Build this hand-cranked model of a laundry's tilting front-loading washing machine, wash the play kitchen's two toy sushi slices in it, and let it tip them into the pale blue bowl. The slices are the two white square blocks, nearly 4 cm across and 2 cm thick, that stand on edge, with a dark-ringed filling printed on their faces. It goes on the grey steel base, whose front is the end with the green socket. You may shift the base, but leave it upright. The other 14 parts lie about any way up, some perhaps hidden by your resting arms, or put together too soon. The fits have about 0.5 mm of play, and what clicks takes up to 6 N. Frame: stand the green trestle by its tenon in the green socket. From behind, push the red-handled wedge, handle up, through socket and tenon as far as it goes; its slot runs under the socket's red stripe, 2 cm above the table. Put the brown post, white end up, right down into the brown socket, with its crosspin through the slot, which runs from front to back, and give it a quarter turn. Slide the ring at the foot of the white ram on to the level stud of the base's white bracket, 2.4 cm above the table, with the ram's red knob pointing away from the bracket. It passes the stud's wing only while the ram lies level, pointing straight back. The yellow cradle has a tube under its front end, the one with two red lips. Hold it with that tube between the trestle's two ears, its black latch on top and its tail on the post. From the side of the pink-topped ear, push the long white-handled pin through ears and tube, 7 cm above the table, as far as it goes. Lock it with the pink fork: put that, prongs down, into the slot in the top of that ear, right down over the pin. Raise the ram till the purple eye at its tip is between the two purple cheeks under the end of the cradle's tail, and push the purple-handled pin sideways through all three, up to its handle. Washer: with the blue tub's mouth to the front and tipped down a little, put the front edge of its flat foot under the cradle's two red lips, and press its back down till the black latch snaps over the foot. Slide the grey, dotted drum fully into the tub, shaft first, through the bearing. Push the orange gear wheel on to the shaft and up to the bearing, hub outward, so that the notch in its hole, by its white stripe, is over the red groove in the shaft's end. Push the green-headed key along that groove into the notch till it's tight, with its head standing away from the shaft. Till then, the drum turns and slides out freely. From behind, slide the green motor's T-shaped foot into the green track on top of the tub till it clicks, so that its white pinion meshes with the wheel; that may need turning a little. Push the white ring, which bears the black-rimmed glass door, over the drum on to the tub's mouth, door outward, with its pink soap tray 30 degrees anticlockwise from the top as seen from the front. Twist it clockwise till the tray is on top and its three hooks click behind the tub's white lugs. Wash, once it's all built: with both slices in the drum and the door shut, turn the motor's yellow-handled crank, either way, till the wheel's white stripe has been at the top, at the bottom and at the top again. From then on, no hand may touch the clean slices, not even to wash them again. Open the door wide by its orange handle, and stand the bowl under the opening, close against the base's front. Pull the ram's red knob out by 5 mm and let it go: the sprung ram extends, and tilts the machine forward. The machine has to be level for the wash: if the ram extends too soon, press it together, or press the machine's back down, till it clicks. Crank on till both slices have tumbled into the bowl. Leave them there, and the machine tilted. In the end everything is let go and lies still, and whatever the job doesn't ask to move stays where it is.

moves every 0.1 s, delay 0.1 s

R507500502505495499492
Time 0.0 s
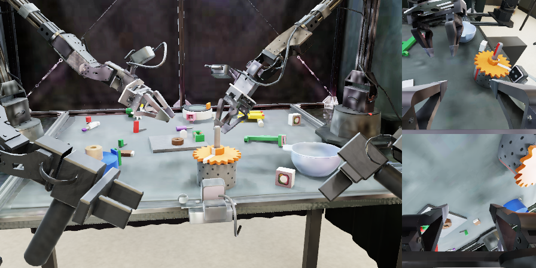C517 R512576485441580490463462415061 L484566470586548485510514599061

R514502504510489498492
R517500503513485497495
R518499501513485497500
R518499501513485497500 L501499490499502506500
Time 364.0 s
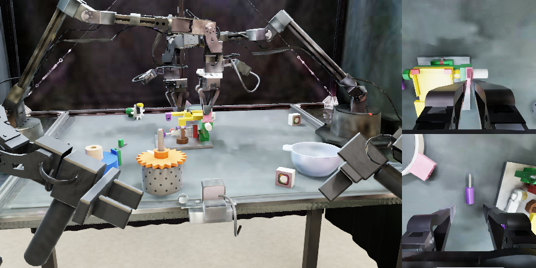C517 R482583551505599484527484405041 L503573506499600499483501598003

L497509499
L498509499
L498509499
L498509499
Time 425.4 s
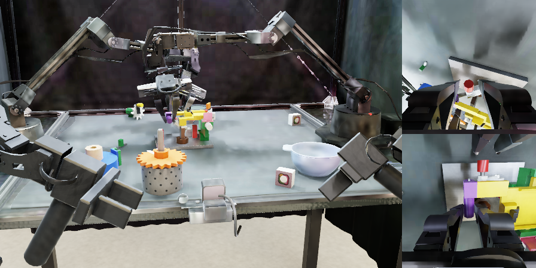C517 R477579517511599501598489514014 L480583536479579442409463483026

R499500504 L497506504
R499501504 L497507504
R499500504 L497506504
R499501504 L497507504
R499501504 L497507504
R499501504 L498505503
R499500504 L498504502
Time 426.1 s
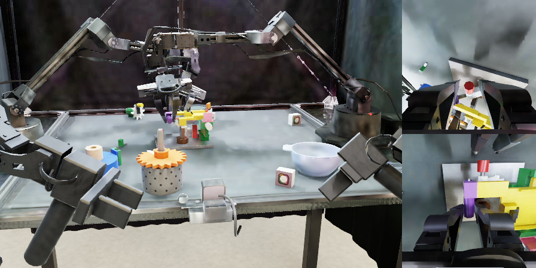C517 R477579517511599501598489514014 L480584537478579442409462483026

R499500503 L498504502
R499500503 L499503502
R499501502 L499503502
R499501502 L499503501
L499503501
L499503501
L499502501
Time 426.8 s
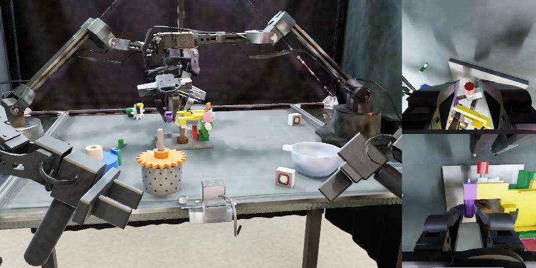C517 R477579518511599501598489514014 L480584537478579442409462483026

L499502501
L499502501
L499502501
L499502501
L499502501
L499502501
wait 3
R500500499500500500514
R500501500501500499512
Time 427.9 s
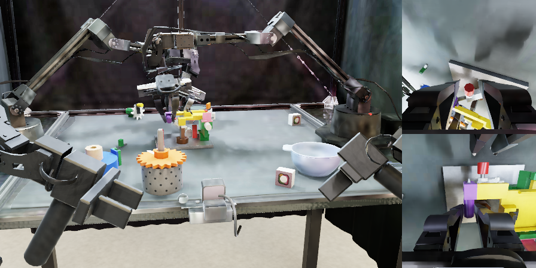C517 R477579518511599501598489514015 L479585537478579442409462483026

R500500499500500500509
hold
R500498498
R501499498
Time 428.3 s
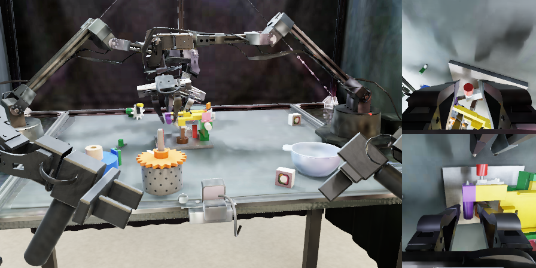C517 R477580518511599502598489514025 L479585537478579442409462483026

R501499498
R501499498
R501499498
R502499498
R502499498
R502499498
R501498498
R501498498
R501498498
R501498499
R500498499
R501498499
R500498499
R501498499
R501498499
R501498499
R500486495500500502521 L492493505501500495535
R500476491500500505521 L484485510502500490535
R502464490499500507512 L475475509502498488521
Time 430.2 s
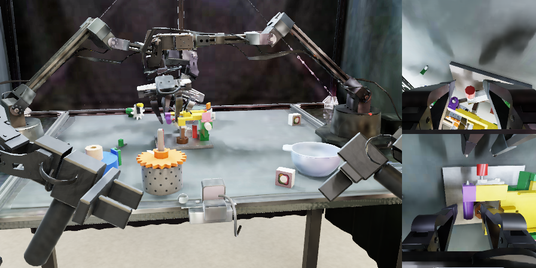C517 R477579518511599502598489514039 L478586537479578442408463484047

R504457490498500508500 L468470504501497489500
R506459490497500507500 L469473498500497492500
R517468497494501503500 L470476491499498494500
R527476502491502499500 L469479486497498496500
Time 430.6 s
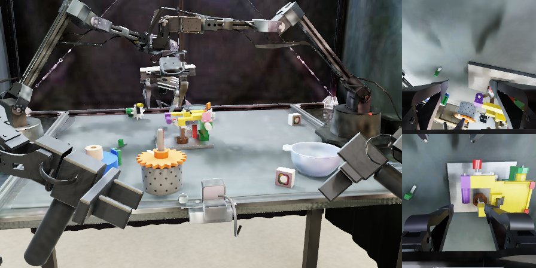C517 R479567516504600499599496514045 L467578538488580441406473482060

R534481509490503496500 L467480483497498496500
R524487511493502497500 L478485489498498497500
R523491511492502497500 L478486489498498497500
R526492509490501496500 L474485485497498497500
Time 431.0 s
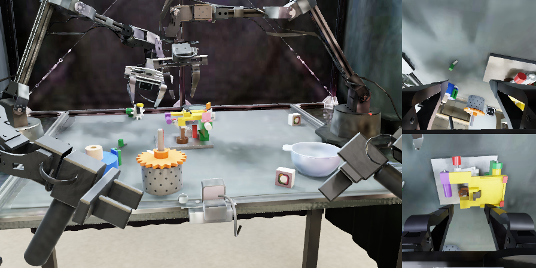C517 R488562519507599489599494511045 L456573533492578438405475481060

R530490511489502495500 L468482483497498497500
R521492510492502497500 L478487489498498498500
R516496508492502498500 L480489484498500498500
R514499507489502498500 L477489477497502497500
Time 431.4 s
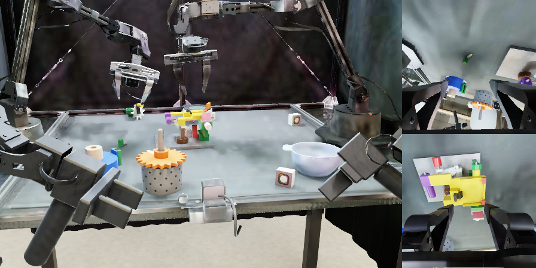C517 R496559523511597478599491509045 L447569528495576435405476480060

R514498511487503498500 L474487472496503497500
R510498509491503499500 L482491482497502498500
R508502508491503499500 L486493478498504497500
R507505506489502499500 L486494470498507496500
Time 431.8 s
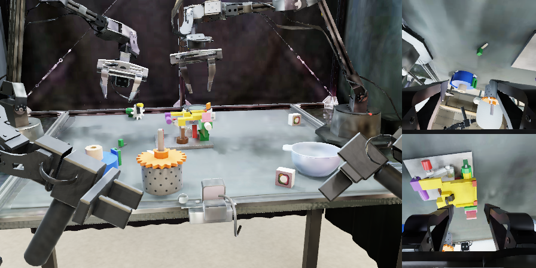C517 R499559526512593466599490507045 L439565520495574432404478484060

R506507509487503499500 L485493463498510496500
R505506508491503498500 L491496473498508497500
R505507508490503498500 L493497471498508497500
R505508507488503499500 L492497467498510496500
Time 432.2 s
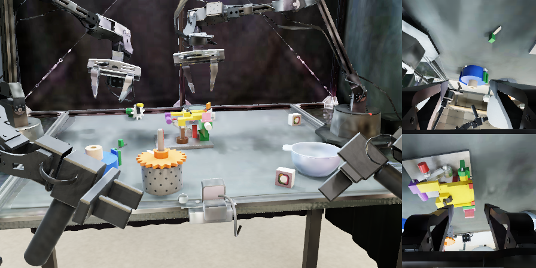C517 R501559530510589456599491504045 L435563510491572432402482493060

R506509509486504499500 L491496462498512496500
R507509514485505499500 L494498459497514496500
R507509514483506500500 L496499458497516496500
R506507510486505500500 L498500467498513497500
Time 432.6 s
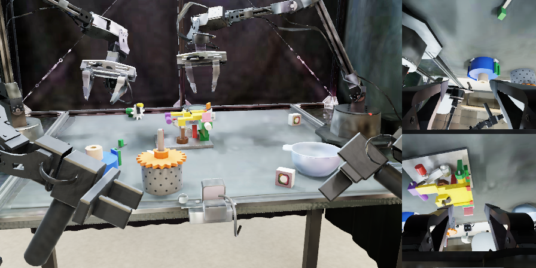C517 R502560533507581442600492501045 L432562498485572432401486507060

R505508510485506501500 L503501467497515497500
R506509510483506501500 L507503467497517497500
R506511512481507501500 L511504463496520497500
R505514513480507502500 L513505463496521497500
